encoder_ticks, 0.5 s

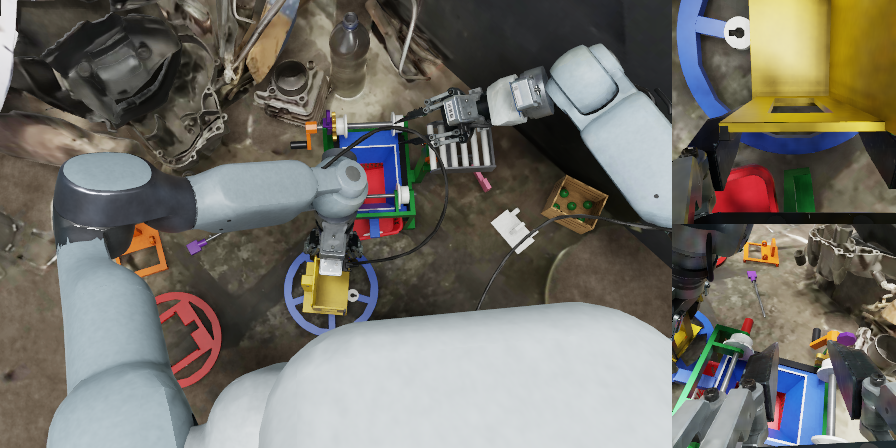R joints -33 43 -12 80 17 15 -67, 453 -99 310, 2 84 -54, 95 15 27, 34. L joints 3 -71 82 -82 28 -25 62, 270 40 87, -26 5 -97, 16 99 1, 68. Camera 104 48 1194, 22 -2 -98, -9 -100 0
1674,2540,1907,2961,2243,2222,1291,34,2085,1243,2983,1119,2370,1758,2749,68

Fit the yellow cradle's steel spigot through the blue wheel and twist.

1674,2540,1907,2961,2243,2222,1291,35,2082,1221,2993,1127,2386,1726,2749,27
